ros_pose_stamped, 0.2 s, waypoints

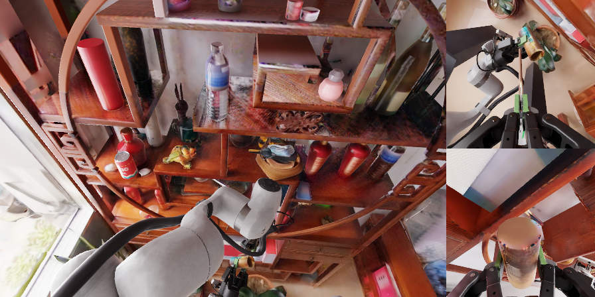R 299 -7 -32, 89 -30 35, -1 76 65, 50. L 272 -34 223, -19 4 -98, 65 -74 -15, 7. Camera -57 65 1099, 69 5 -72, 8 -100 2
right_pose: {position: {x: 0.2994, y: -0.0067, z: -0.0321}, orientation: {x: 0.297, y: 0.485, z: 0.184, w: 0.802}}
right_gripper: {position: 0.0503}
left_pose: {position: {x: 0.2716, y: -0.0339, z: 0.2232}, orientation: {x: -0.930, y: -0.355, z: 0.080, w: 0.051}}
left_gripper: {position: 0.0066}

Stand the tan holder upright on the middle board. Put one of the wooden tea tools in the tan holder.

right_pose: {position: {x: 0.2937, y: -0.0022, z: -0.0187}, orientation: {x: 0.293, y: 0.471, z: 0.168, w: 0.815}}
right_gripper: {position: 0.0105}
left_pose: {position: {x: 0.2689, y: -0.0885, z: 0.1941}, orientation: {x: -0.916, y: -0.383, z: 0.064, w: 0.105}}
left_gripper: {position: 0.0000}
